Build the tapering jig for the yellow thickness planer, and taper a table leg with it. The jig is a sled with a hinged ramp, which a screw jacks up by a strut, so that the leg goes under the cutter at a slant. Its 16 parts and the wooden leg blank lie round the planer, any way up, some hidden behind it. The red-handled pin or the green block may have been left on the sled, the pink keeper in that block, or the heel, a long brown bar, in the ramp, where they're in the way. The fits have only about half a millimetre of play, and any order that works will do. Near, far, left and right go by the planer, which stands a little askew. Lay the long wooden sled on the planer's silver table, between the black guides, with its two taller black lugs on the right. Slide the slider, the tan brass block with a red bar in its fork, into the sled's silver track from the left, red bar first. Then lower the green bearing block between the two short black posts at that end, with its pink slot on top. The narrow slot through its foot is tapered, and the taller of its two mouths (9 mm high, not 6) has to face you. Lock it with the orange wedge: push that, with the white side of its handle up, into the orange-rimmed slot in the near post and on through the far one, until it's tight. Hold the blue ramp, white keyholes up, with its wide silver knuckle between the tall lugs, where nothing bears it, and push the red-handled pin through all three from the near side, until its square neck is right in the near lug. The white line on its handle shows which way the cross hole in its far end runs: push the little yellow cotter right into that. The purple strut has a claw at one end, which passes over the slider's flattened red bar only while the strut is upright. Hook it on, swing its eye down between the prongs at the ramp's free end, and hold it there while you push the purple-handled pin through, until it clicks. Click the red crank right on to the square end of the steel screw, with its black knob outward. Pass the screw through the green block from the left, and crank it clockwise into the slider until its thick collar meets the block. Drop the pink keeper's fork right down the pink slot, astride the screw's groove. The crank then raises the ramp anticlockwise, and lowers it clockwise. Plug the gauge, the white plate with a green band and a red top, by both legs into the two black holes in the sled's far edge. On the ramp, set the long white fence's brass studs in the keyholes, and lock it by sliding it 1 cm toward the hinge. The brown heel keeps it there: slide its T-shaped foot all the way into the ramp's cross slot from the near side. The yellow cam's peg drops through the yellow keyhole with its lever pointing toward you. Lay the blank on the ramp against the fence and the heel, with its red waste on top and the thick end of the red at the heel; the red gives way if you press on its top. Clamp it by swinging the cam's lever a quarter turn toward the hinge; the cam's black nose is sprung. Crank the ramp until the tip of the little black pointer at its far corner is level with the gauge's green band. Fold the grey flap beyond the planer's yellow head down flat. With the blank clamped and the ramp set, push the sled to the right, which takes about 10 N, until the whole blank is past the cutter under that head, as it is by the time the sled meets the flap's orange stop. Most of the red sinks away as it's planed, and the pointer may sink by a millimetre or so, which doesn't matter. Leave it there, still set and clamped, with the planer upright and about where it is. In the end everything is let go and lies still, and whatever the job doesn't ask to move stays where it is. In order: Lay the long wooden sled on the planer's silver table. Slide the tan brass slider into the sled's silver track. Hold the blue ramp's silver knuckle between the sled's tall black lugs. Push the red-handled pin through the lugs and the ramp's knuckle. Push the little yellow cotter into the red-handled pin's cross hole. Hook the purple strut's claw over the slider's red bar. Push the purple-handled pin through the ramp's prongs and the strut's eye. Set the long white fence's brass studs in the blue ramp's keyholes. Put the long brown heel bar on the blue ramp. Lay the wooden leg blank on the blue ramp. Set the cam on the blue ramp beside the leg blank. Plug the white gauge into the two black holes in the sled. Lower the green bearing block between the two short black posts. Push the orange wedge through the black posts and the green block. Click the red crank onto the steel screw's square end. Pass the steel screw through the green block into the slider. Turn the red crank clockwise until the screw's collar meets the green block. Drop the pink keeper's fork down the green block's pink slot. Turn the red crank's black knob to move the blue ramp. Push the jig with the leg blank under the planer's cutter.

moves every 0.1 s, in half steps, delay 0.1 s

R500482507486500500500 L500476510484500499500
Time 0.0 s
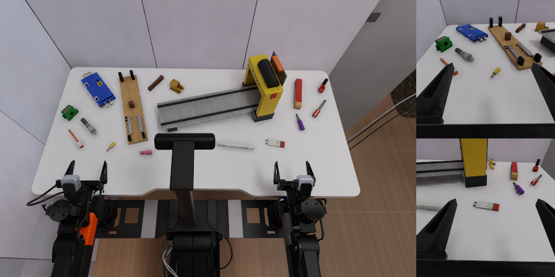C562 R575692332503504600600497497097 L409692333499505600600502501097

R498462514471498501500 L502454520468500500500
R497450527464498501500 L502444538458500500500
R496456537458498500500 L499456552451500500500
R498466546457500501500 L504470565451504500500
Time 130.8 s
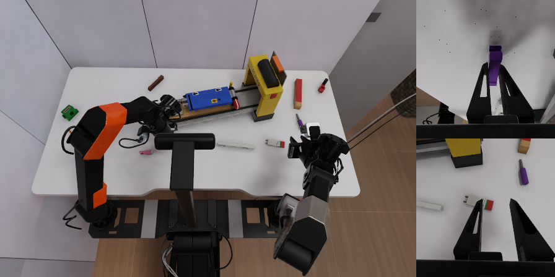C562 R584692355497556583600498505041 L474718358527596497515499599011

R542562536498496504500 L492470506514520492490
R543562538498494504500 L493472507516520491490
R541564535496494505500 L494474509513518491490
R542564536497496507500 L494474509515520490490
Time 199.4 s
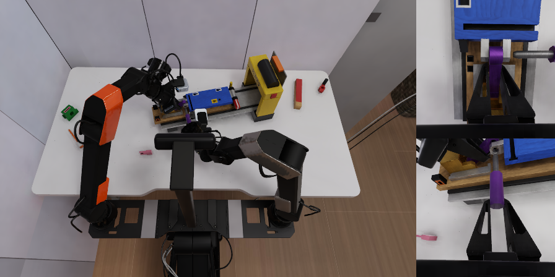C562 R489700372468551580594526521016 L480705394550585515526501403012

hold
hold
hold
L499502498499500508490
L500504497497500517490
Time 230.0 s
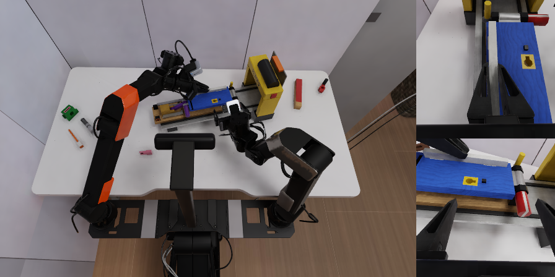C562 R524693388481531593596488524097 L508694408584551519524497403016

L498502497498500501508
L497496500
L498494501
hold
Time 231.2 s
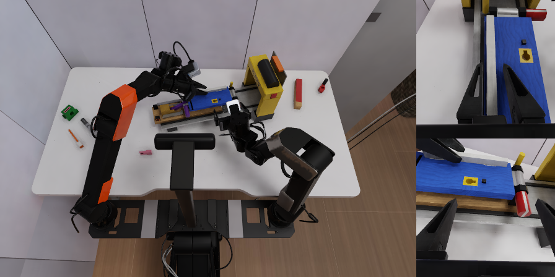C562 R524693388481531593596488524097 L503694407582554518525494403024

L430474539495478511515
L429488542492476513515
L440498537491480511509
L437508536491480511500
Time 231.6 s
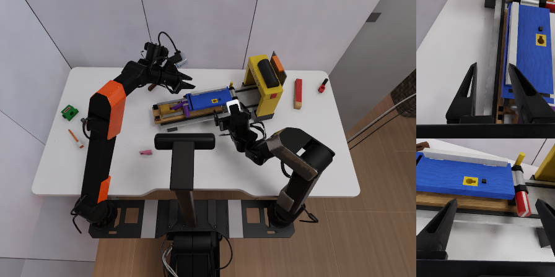C562 R524693388481531593596488524097 L490689414575560527538493408039

L434524534489478512500
L435526533489478512500
L435526529492480513500
L432530528492480513500
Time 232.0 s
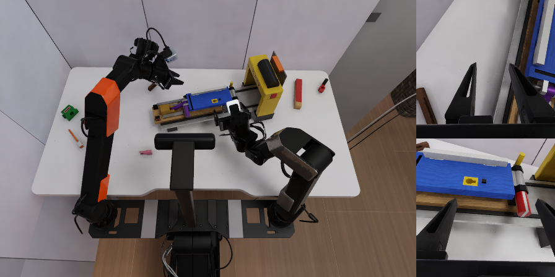C562 R524693388481531593596488524097 L478693419566568533551492414039

L431534526490478514500
L431538524490478514500
L433542520489480512500
L432544518489480512500
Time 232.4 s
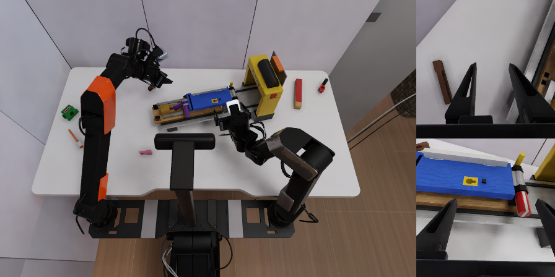C562 R524693388481531593596488524097 L466699424555575537563493423039

L431548516490480514500
L433550515490482514500
L439546513491484511500
L458532510493488507500
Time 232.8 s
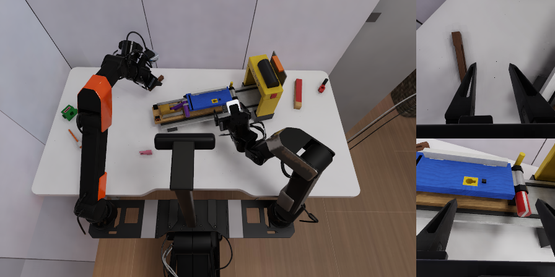C562 R524693388481531593596488524097 L453707427543581539572495431039

L466528504493490507500
L470526502496490508500
L468526500495492506500
L471522501495492506500
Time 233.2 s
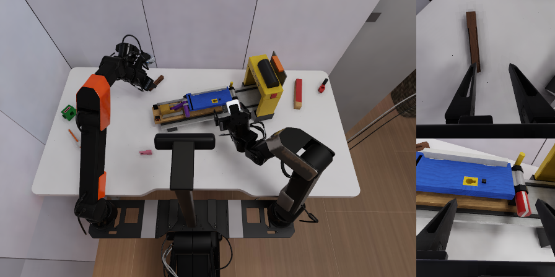C562 R524693388481531593596488524097 L448712427537585537576495435039

L476516504496494505500
L482514503498496504500
L484516501498496504500
L484514501498494504500
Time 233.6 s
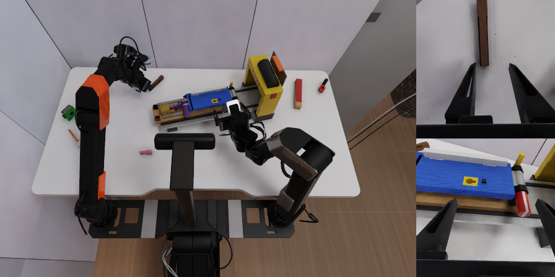C562 R524693388481531593596488524097 L444714428533586538578497438039

L484512501498494504500
L485510503
L490508502
L494506502
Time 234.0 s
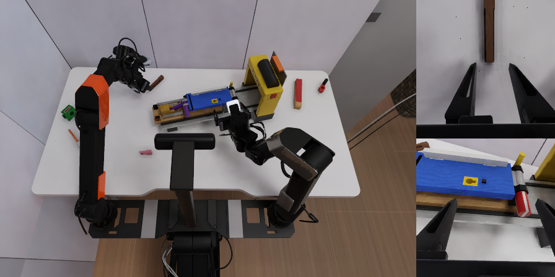C562 R524693388481531593596488524097 L442715428531587538580498440039

L496504501
L496504501
L497504502
L498502501
hold
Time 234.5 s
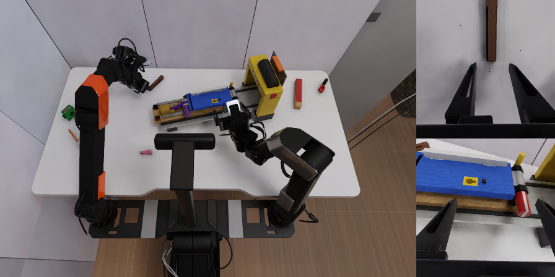C562 R524693388481531593596488524097 L442716428531587538580498440039

hold
hold
L503510505
L507518507
L510522508
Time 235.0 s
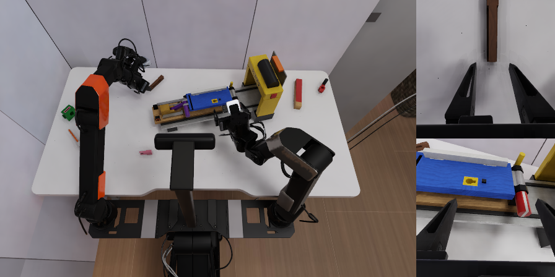C562 R524693388481531593596488524097 L442717429531587538580498440039

L509516506
L511514505499500498493
L511514505499500498493
L512514506500502500495
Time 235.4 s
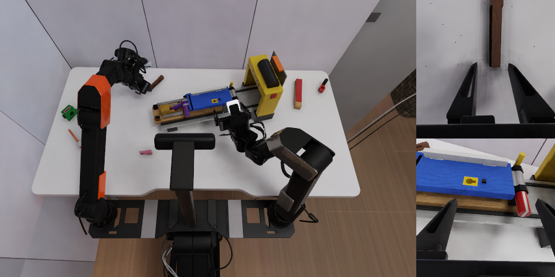C562 R524693388481531593596488524097 L442720430530588537581497441034

L512514506
L512510504
L508506501500500500467
L508500501502500499467
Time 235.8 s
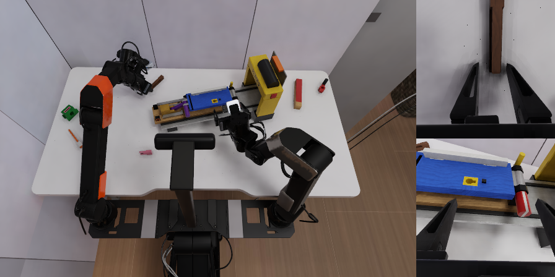C562 R524693388481531593596488524097 L443722431530588537580497441018

L507500500500500500482
L507500500499502498488
L506500498499502498488
L504500499500500500488
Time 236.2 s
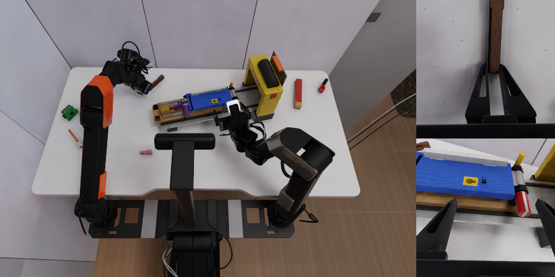C562 R524693388481531593596488524097 L443722431530588538581498441013

hold
L504498499
hold
hold
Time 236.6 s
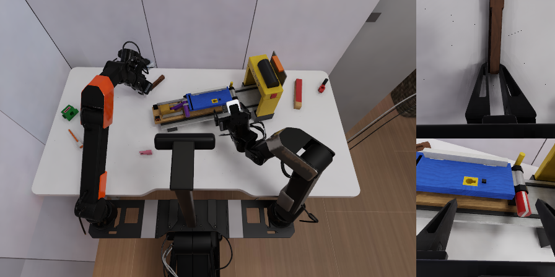C562 R524693388481531593596488524097 L444722431530587538580498441013

hold
R506490491488500511500
R510480483476498522500
R513460481475498527460
R515450483478500528460
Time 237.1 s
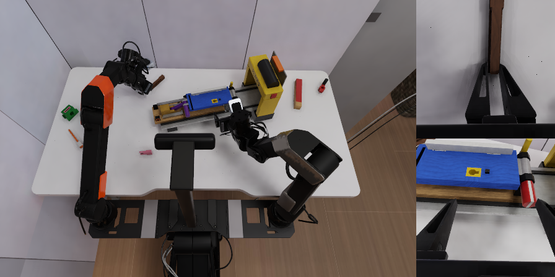C562 R525694385475543587596502526083 L444722431530587538580498441013

R512454479478500528460 L502476499502502499490
R512456479478500528477 L504454499
R514458478477500526490 L527444503515510494490
R515460480477500526500 L550442509530518491490
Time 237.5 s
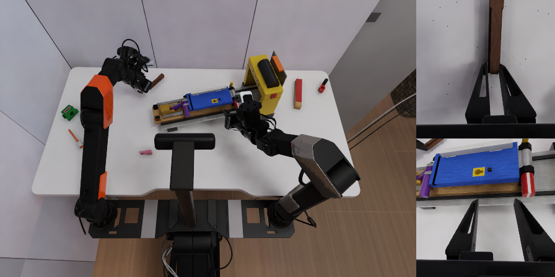C562 R526688380466554577594525524041 L445716432532586540579498439013

R510470490487500516500 L539462497521516495490
R510472490486500515500 L546458492523516494490
R509474482478500520500 L554454494529520489490
R512468479476500524500 L565450484532524490490
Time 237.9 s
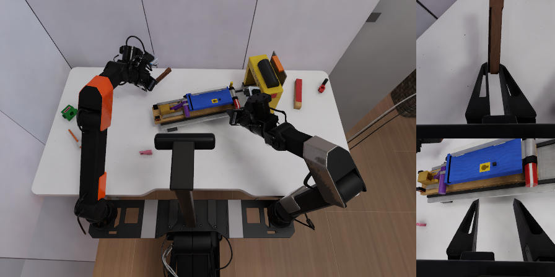C562 R527684377457560568589541520041 L454711432542577549572505431013

R511466480477500526500 L570446478534524489490
R510476490486502515500 L545458484521516492490
R510478490486500515500 L542462480521516492490
R507476483478498520500 L551460479528518491490
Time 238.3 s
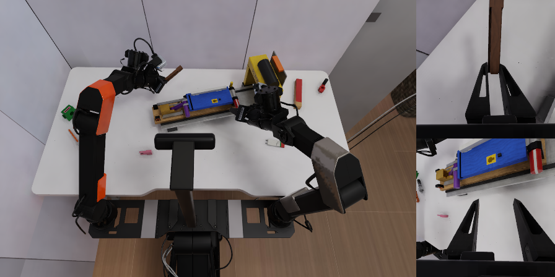C562 R528679373448562558582556514041 L465704429552565555563514424013

R510480490486502515500 L542470480520514493490
R509480492486502515500 L546466475520516493490
R507480483478498520500 L554460472528520491490
R509482492483500514500 L542468476521516492490
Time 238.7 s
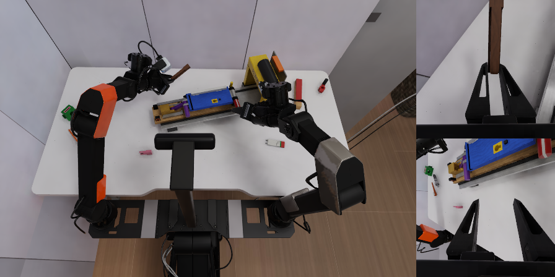C562 R529676370439563549574567506041 L474699425562553558556523420013

R509482492485502513500 L545468471520518493490
R507482485479500519500 L552462466526520492490
R509484492483500514500 L543470470520516493490
R509484492483500514500 L546470465520516493490
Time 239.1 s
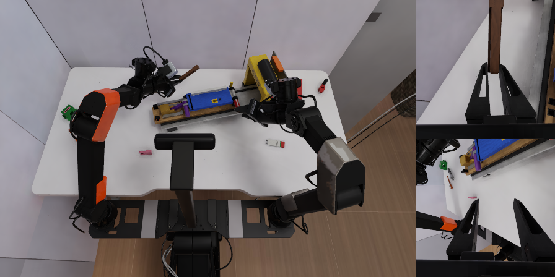C562 R531672367432561541566575498041 L483694420571543557547531418013

R507482485479500519500 L551464462525520490490
R509486492481502515500 L544470465521518492490
R509486492481500515500 L544470462520516493490
R508482487478500518500 L548466457523518491490
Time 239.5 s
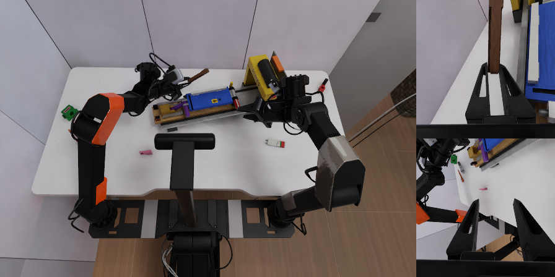C562 R531668364424557532557582488041 L491689414578531554541540418013

R509486492481502515500 L545470459521518492490
R507486493483500514500 L542472456521518492490
R508484487480498517500 L545470452523518491490
R508484490481500515500 L541472454519516492490
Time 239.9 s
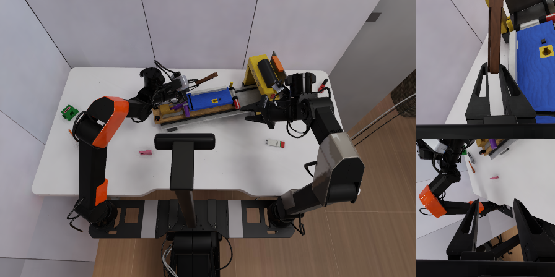C562 R533665360418551524547585477041 L500683406586519548533550420013

R509486492481500515500 L541472450520518493490
R508484490478500518500 L542470444524518493490
R507486493481500515500 L538474447521516492490
R507486493481500515500 L538474442520516491490
